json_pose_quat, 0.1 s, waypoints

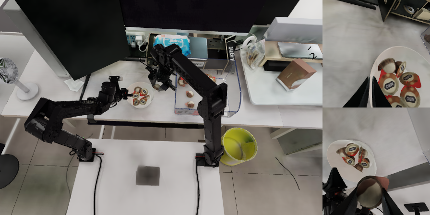R 309 -23 158, -3 26 -97, -56 -80 -19, 34. L 346 148 57, 73 -35 -59, -19 -93 32, 5. Camera -177 -49 890, 46 0 -89, 4 -100 2
{"right": {"position": [0.309, -0.023, 0.158], "rotation": [0.118, -0.948, 0.291, 0.053], "gripper": 0.034}, "left": {"position": [0.346, 0.148, 0.057], "rotation": [0.190, 0.892, -0.017, 0.410], "gripper": 0.005}}

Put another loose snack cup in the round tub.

{"right": {"position": [0.306, 0.059, 0.088], "rotation": [0.149, -0.912, 0.376, 0.070], "gripper": 0.013}, "left": {"rotation": [0.193, 0.892, -0.018, 0.409], "gripper": 0.000}}
